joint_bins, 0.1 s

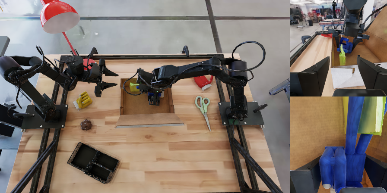R joints -13 119 83 -41 10 -9, 128 -48 33, 22 16 -96, 97 -10 20, 60. L joints 48 98 18 66 50 14, 157 138 118, -5 -99 -16, -100 6 -6, 45. Camera -253 8 834, 40 -2 -92, -2 -100 1

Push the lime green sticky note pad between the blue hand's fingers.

129 132 133 126 131 130 64 128 128 128 128 128 128 141
